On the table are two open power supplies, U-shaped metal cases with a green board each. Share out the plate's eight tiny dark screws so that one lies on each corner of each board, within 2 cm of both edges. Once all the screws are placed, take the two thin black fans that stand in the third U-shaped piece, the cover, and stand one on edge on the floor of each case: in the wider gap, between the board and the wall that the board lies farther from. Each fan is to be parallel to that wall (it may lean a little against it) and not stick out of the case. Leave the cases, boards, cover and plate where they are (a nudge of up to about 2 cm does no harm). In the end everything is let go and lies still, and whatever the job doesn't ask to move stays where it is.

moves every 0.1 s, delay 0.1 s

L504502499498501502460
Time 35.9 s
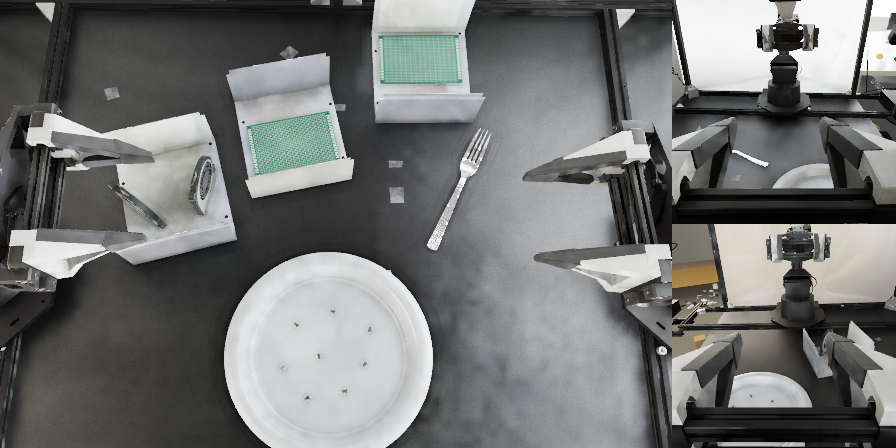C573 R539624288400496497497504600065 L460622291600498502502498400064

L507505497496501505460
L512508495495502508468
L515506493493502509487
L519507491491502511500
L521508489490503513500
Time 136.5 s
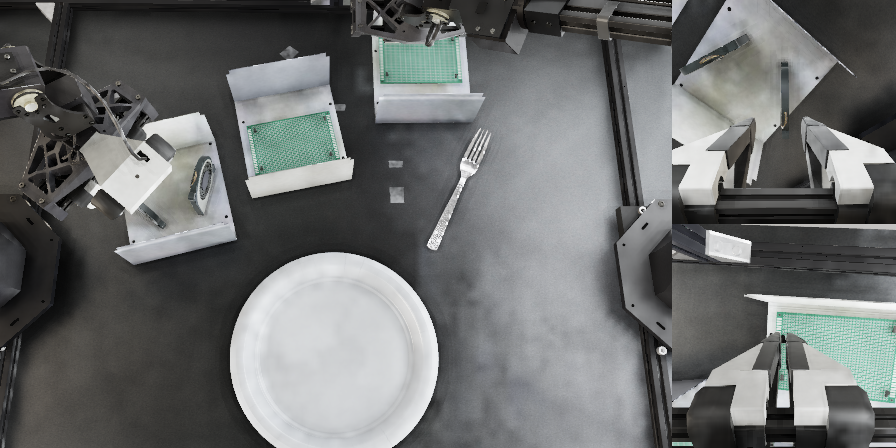C573 R520690377484589542599513508003 L437674312509600496441502419035

R498508502 L493511499
R497507502 L495510499
R498506502 L495510500
R499507502 L495511499
R498506501 L495511499
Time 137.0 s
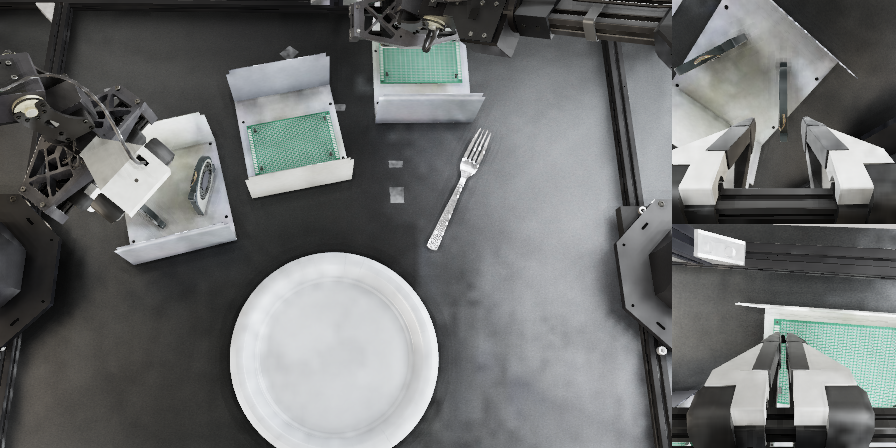C573 R519694378484589542599513509003 L437675312510599496441503419035

R499505501 L495511499
R499503500 L495510499499500503500
L495509499499500503500
L495508499499500503500
L495508499
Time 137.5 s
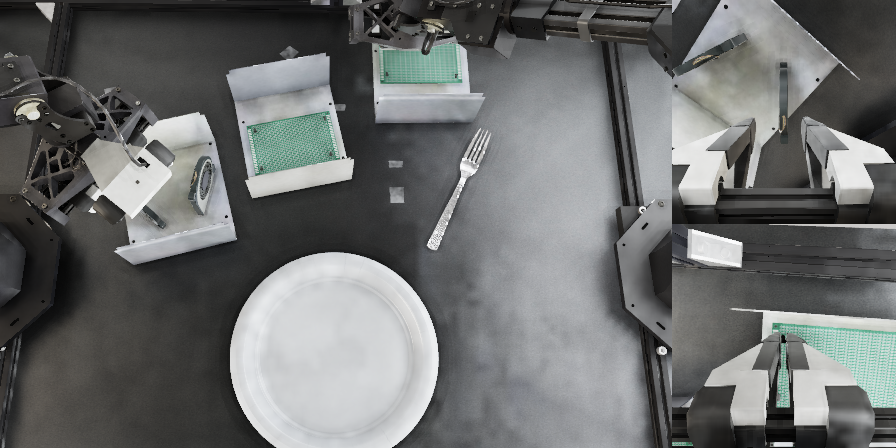C573 R519696379484589543599514509003 L437676312510599497441503419035

L495507499498500502500
L496506499
L498503500
L499502500
hold
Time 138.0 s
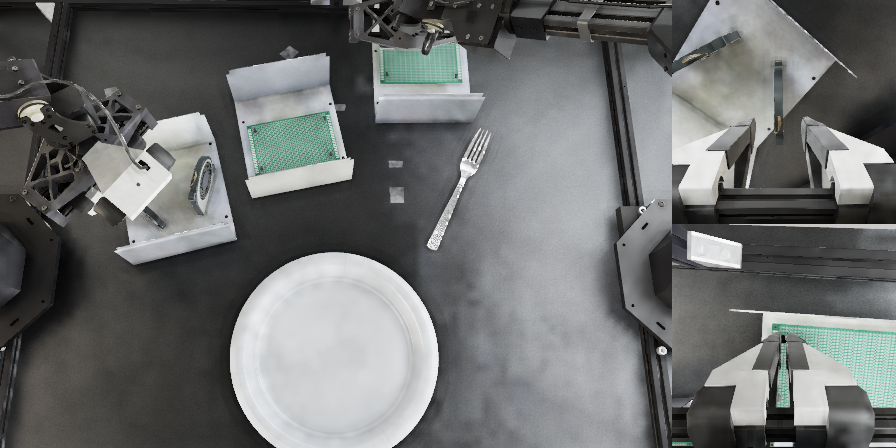C573 R519696379484589543599514508003 L436678311508600495441501419035

hold
hold
hold
R498499501 L498507501
R498500501 L497513502
R497500501 L497512502500499500500
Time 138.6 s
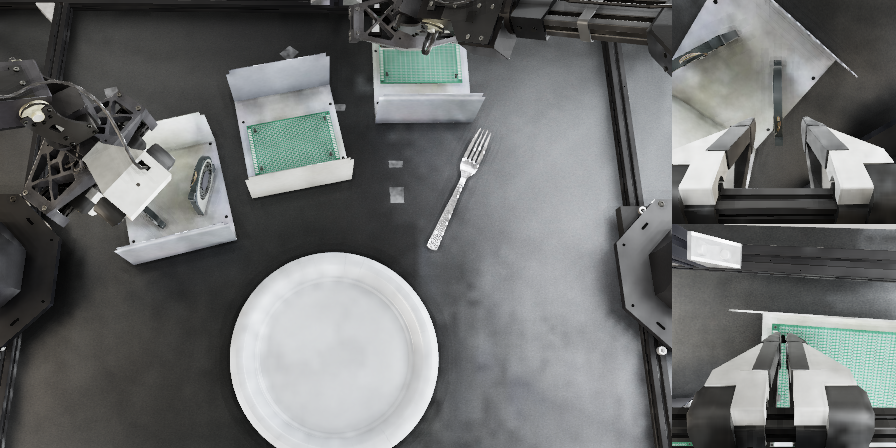C573 R519696379484589543599514508003 L435680312508600495441500419035

R497503501 L498511501
R497505500 L499511500
R497506500 L500510500
R497505501 L500508500
R498502501 L500507500
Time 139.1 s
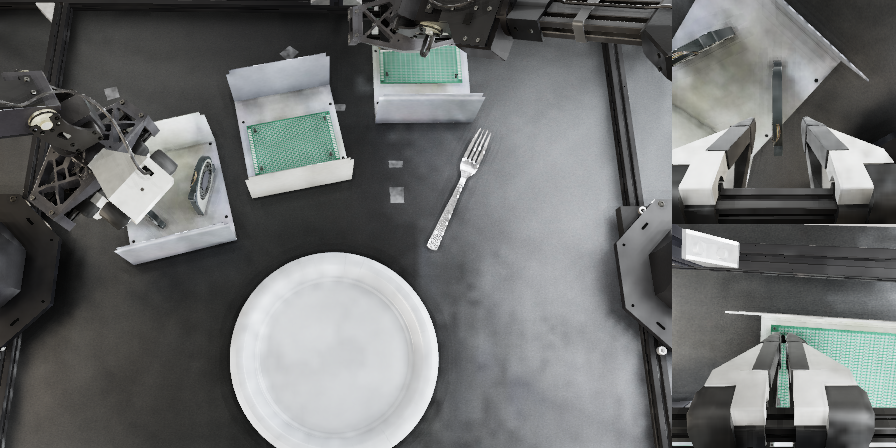C573 R519698379484589543599513508003 L435685312508600495442500419035

R498501500 L500508500
L500508501
R498499500 L500506500
R498499501 L499504500
R498500500
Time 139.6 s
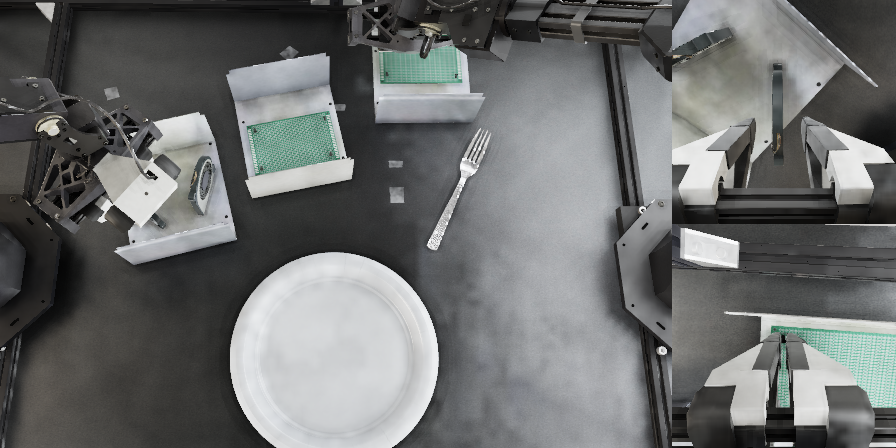C573 R519698379484589543599514508003 L435688312508600495442500419035

hold
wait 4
R499500499500500499514
R500501500500500499511
R500500499500500500507
hold
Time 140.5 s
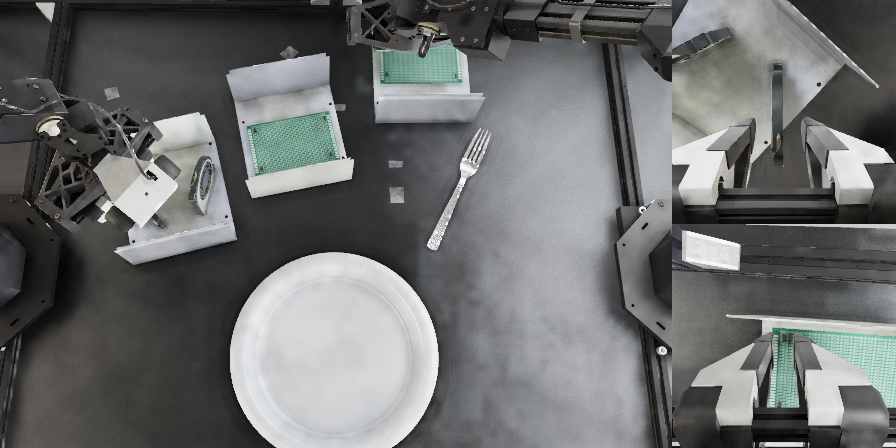C573 R519698380485589543599513508014 L435688312508600495442500419035

hold
hold
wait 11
L500500500500500500465
L500500500500500501465
L500500499500500500479
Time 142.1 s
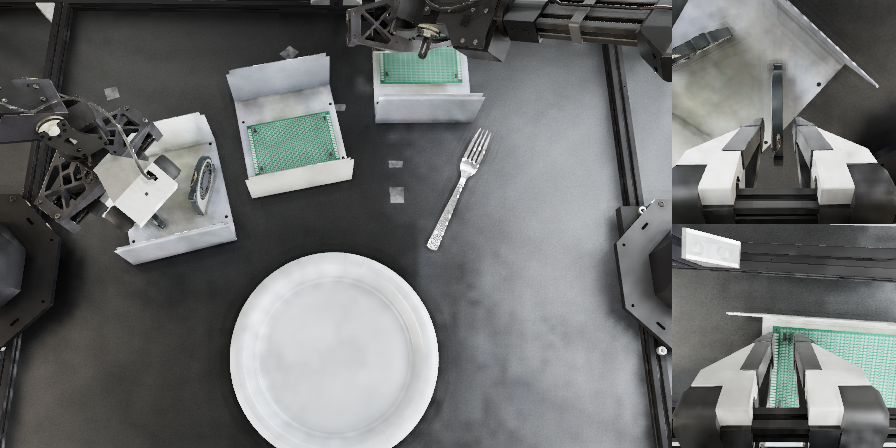C573 R519699379484589543599513508014 L434688312508600495442500419015

L501500500500500500493
L500500500500500500493
L500500499500500500493
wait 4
R500498501 L500498500
R499496500 L500496500
R499494499 L501493500
R500492497 L501490500
R499488496 L503482502
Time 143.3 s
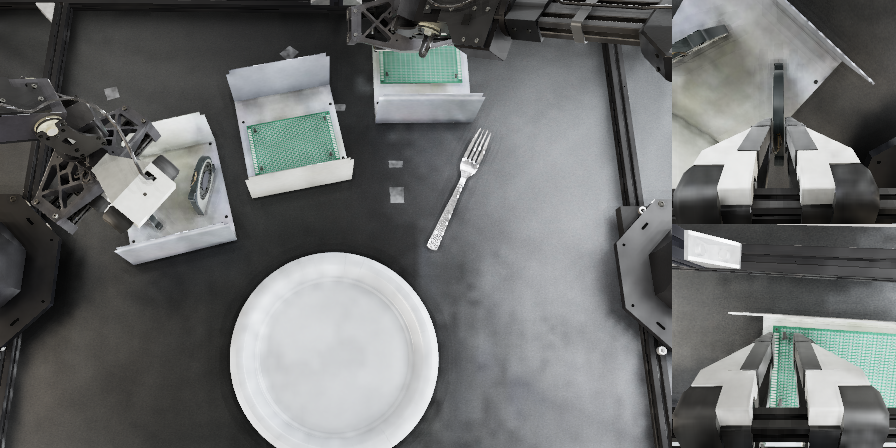C573 R519697379484589543599514507014 L434687312507600494442499419008

R499485496 L504475502
R500481494 L505466503
R500478493 L506460503
R501474491 L510451506
R502473490 L512445508
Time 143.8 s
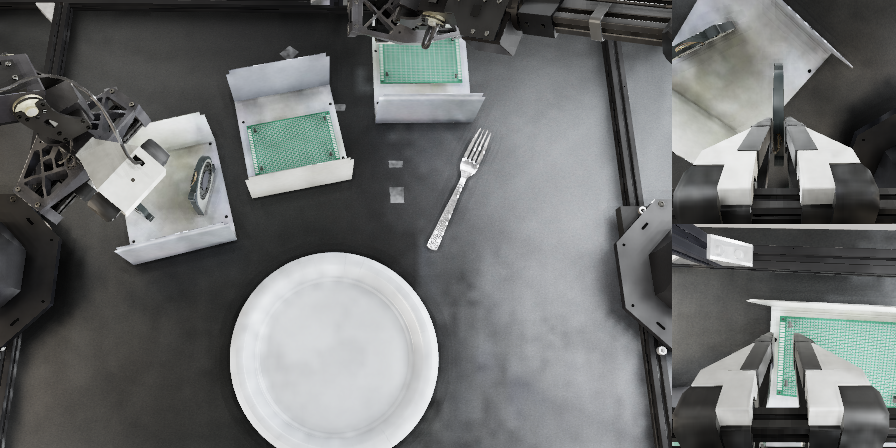C573 R519689377484589543599514507014 L434676312506600494442499419008

R503472488 L521455515501495499493
R504474487 L528467522501491499493
R505478487 L530478523501490499493
R512482481 L532486526501486498493
R519484475 L534491528501482499493
